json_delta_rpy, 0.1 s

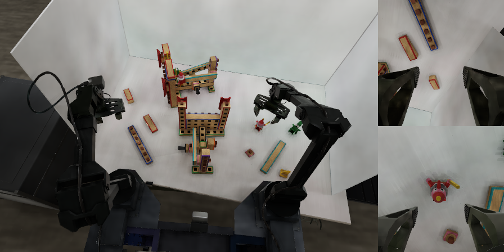R 379 -286 113, 1 0 -100, -52 -85 0, 66. L 227 354 272, 20 4 -98, -29 96 -2, 57. Camera -197 31 996, 50 3 -87, 7 -100 1

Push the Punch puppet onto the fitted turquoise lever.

{"right": {"position": {"x": 0.3, "y": 0.5, "z": -5.7}, "rotation": {"roll": 0.2, "pitch": -0.1, "yaw": 0.1}, "grip": 0.99}, "left": {"position": {"x": 0.4, "y": 0.1, "z": 0.0}}}
